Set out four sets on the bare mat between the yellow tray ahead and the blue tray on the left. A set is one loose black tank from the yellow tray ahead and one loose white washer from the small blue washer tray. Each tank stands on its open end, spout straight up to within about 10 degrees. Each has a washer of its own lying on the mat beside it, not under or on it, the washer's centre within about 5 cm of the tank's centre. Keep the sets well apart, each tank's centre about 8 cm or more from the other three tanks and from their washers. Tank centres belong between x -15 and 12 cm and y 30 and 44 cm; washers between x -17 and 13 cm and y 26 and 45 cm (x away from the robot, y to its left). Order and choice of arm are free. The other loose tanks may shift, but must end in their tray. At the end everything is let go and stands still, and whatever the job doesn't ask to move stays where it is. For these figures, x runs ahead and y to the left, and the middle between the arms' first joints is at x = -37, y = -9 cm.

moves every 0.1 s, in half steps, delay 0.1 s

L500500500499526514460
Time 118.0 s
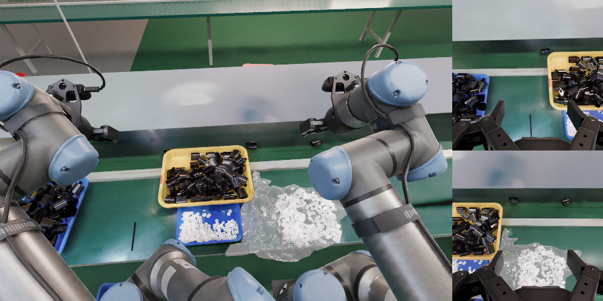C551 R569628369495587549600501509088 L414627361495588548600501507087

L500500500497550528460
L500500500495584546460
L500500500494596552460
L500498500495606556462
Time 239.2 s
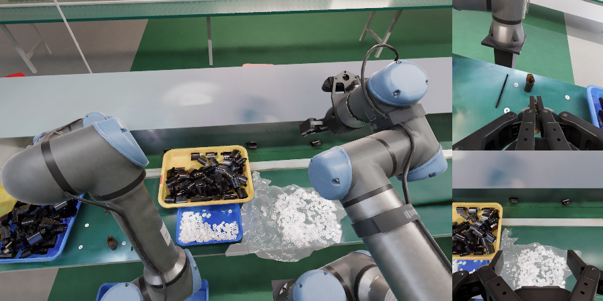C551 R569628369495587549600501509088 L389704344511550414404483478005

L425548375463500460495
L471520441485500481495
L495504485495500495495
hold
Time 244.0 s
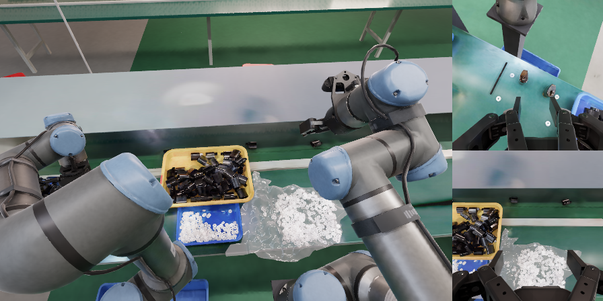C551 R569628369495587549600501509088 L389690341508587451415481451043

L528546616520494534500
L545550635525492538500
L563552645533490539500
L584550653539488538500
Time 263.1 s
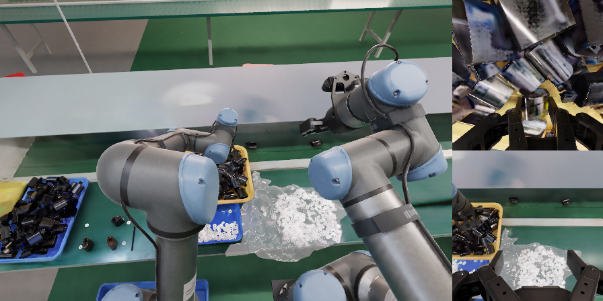C551 R569628369495587549600501509088 L488721412480598508415487449038

L494498499
L488496500
L488494498
L496490499
L500468500
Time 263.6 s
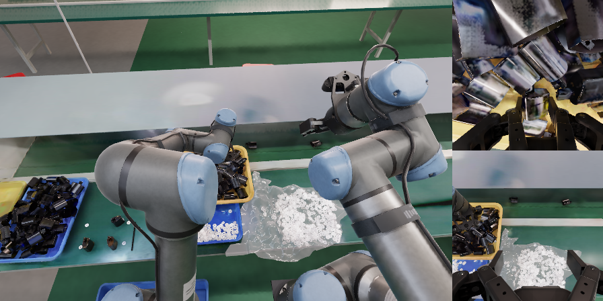C551 R569628369495587549600501509088 L487721412480598508415487449038

L500446500
L488414498494502497490
L477402493489504496490
L448398486479508494490
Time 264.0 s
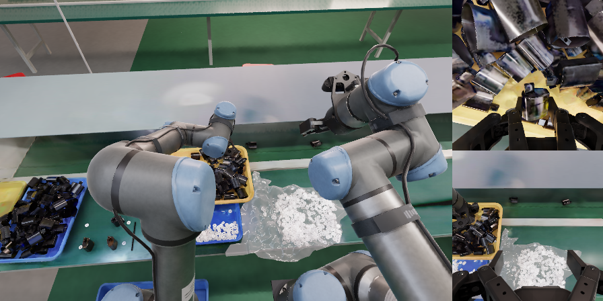C551 R569628369495587549600501509088 L485711411480598506415486450038

L429406478475508493490
L411410474471510492490
L413410475471508492490
L444440485483506495490
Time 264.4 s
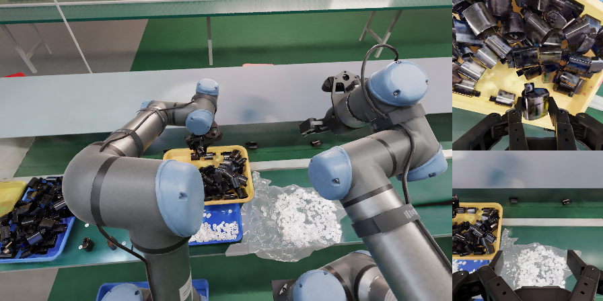C551 R569628369495587549600501509088 L473695407484598491411482457038

L477472493492502498490
hold
hold
hold
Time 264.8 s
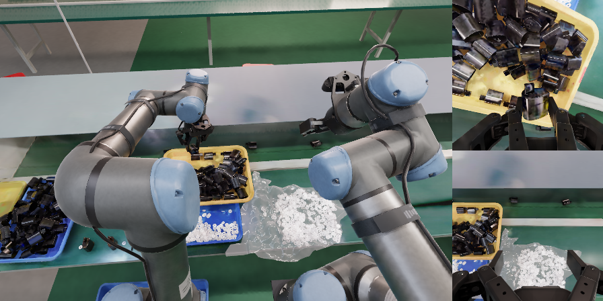C551 R569628369495587549600501509088 L468689406485598486410481460038

hold
L478506496498500502490
L421528485487500504490
L341558461470500508490
L269582428454500507490
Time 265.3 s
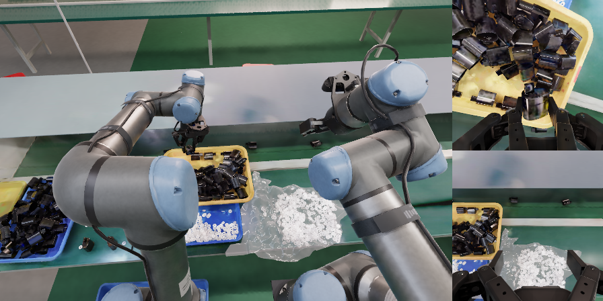C551 R569628369495587549600501509088 L460692405484597481411478461038

L229592386440502503490
L317560413459502500490
L319556385454502493490
L313556351448502484490
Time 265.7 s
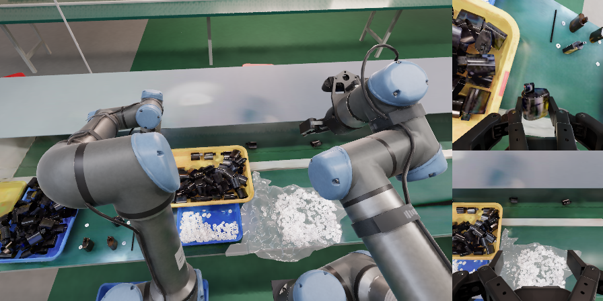C551 R569628369495587549600501509088 L420705389482587454411465470038

L333550365452500483490
L363538359456500477490
L375530347457500469490
L351536302447500459490
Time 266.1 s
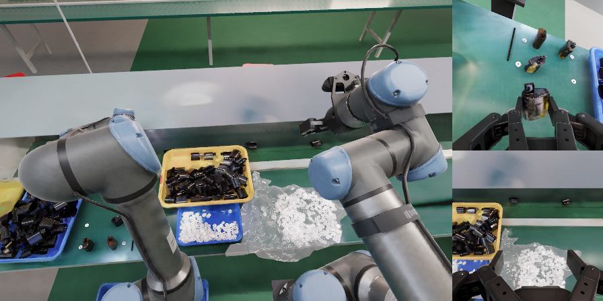C551 R569628369495587549600501509088 L392713364491572431407469480038

L401522342463500462490
L445514397476498475490
L479504453490498488490
L496502487
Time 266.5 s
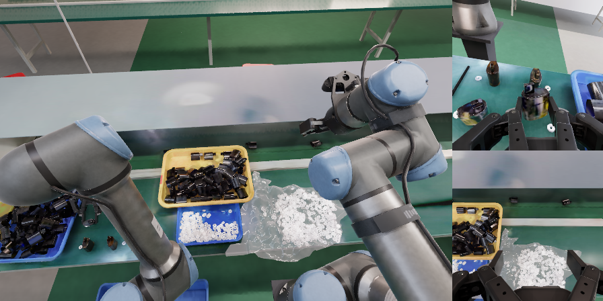C551 R569628369495587549600501509088 L375717338504555417402485485038

hold
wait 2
L500502502494504497490
L500508508482510490490
L500516518465520481490
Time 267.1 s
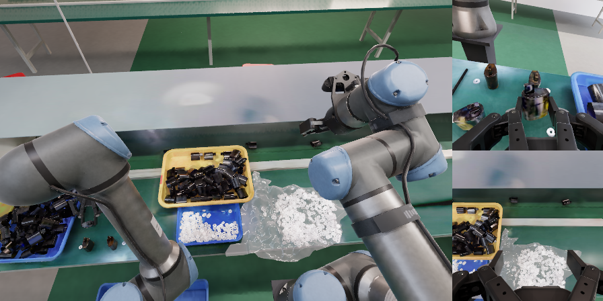C551 R569628369495587549600501509088 L374717338504553415402486487038

L499524524454524477490
L499524526456524477490
L498520520466518485490
L500510510485510493490
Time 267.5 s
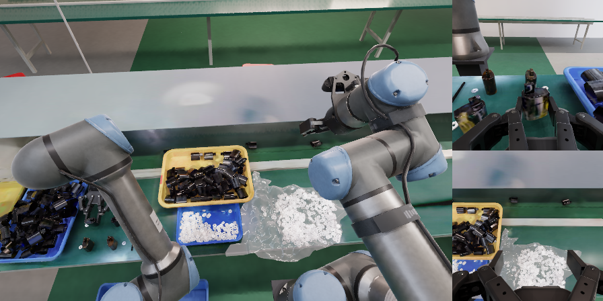C551 R569628369495587549600501509088 L374721341497529404400498502038

L499504504
hold
hold
hold
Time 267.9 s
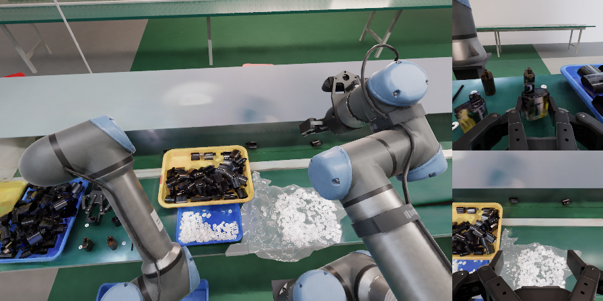C551 R569628369495587549600501509088 L374722342495525403400500506038

hold
L500502500
L500504500
L500506500
L500508500
L500506500
L500506500
L500506500
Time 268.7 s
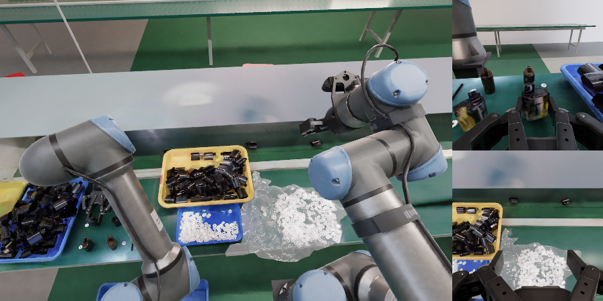C551 R569628369495587549600501509088 L374723342495525403400500506038

L500508500
L500508500
L500506498
L500504498
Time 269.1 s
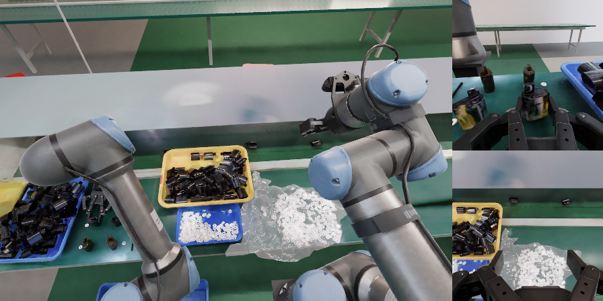C551 R569628369495587549600501509088 L374723343495525403400500506038

hold
hold
hold
L500502500498500500514
L500502500498500500512
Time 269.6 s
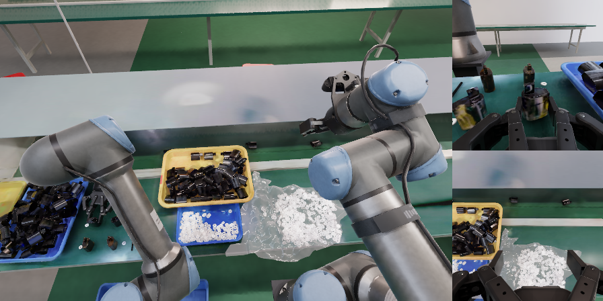C551 R569628369495587549600501509088 L374724342495525403400500505038

L499470473500500500512
L498438447500500500508
L498432457515498505500
L500450490529496508500
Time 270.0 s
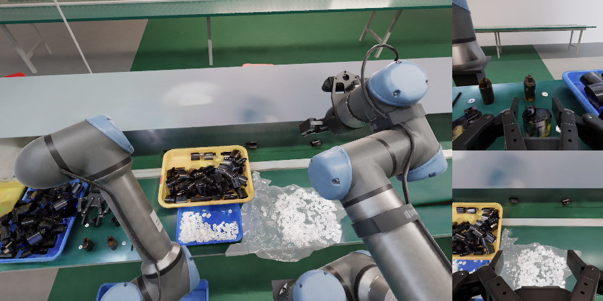C551 R569628369495587549600501509088 L374718337495526403400500505050

L504466513540494512500
L504466513538494512500
L504466513538494512500
L504466513538494512500
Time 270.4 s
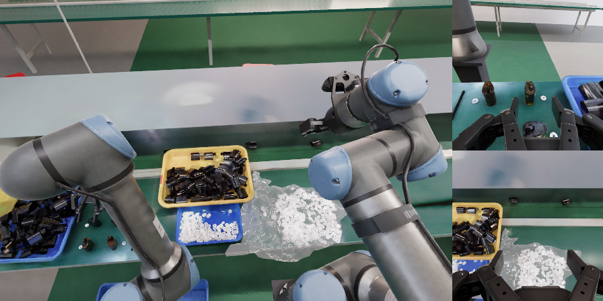C551 R569628369495587549600501509088 L375711338495546411400492501050

L504466513538494512500
L504466513538494512500
L504466513538494512500
L504466513538494512500
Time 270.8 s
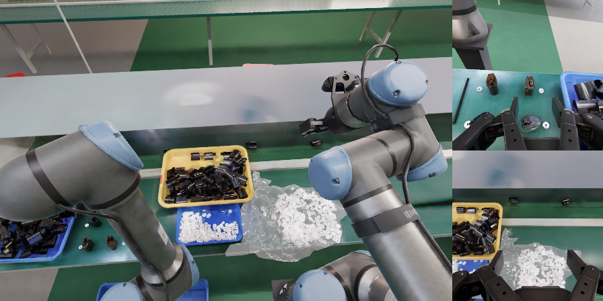C551 R569628369495587549600501509088 L375705340494566425401486495050

L504466513538494512500
L504466513541494510500
L502478509525496507500
L501490504512498502500
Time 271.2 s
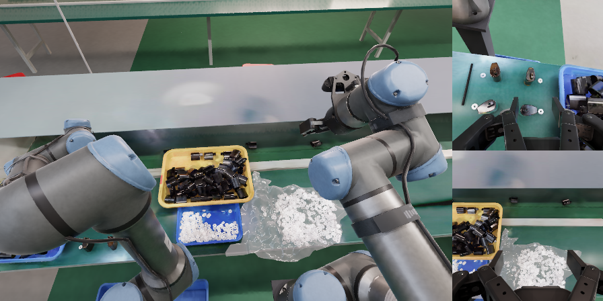C551 R569628369495587549600501509088 L376700342492581442403481487050

hold
hold
hold
hold
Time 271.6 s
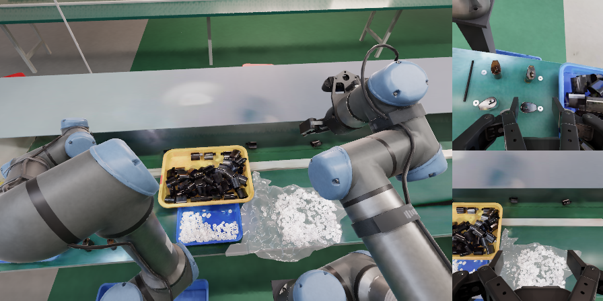C551 R569628369495587549600501509088 L376699343492582444403481486050

hold
hold
hold
hold
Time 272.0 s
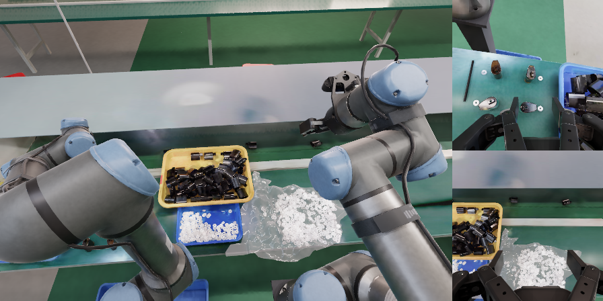C551 R569628369495587549600501509088 L376699343492582444403481486050

hold
hold
hold
hold
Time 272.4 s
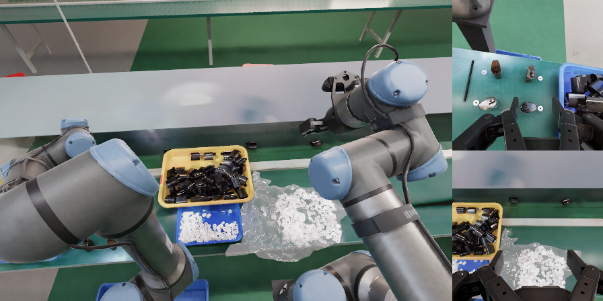C551 R569628369495587549600501509088 L376699343492582444403481486050

hold
hold
hold
hold
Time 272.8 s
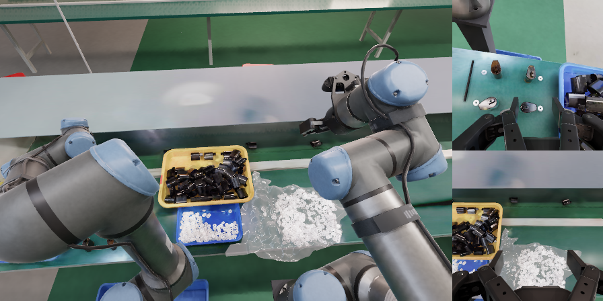C551 R569628369495587549600501509088 L376699343492582444403481486050

done
